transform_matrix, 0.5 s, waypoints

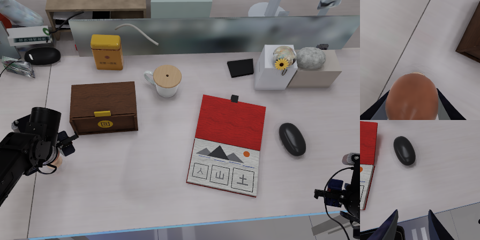R 233 -430 170, 63 -14 -77, -21 -98 0, 39. L 378 289 89, 37 21 -91, 49 -87 0, 56. Camera 30 15 865, 49 -9 -86, -7 -100 7
right matrix: 0.748 -0.212 0.629 0.233 -0.160 -0.977 -0.139 -0.430 0.644 0.004 -0.765 0.170; gripper: 0.039
left matrix: 0.789 0.494 0.365 0.378 0.446 -0.870 0.211 0.289 0.422 -0.003 -0.907 0.089; gripper: 0.056

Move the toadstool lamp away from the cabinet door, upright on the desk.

right matrix: 0.749 -0.212 0.628 0.233 -0.159 -0.977 -0.140 -0.430 0.644 0.005 -0.765 0.170; gripper: 0.040
left matrix: 0.702 0.639 0.315 0.489 0.579 -0.769 0.271 0.362 0.415 -0.008 -0.910 0.083; gripper: 0.015
